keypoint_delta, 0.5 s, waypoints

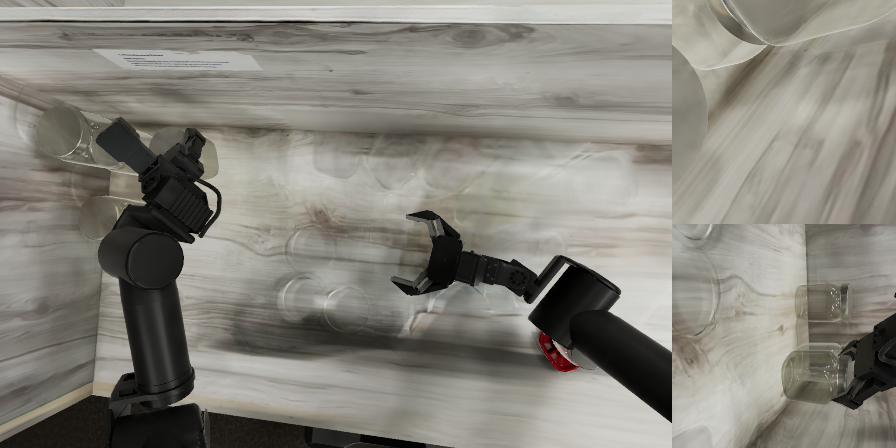R -5 756 -24, -94 25 23, 24 0 97, 107. L -412 720 156, -44 71 55, 78 1 62, 85. Camera 842, -14 99 2, 99 14 0

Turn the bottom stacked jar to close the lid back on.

R500500500501500505499500496 L491507510458496474528499519
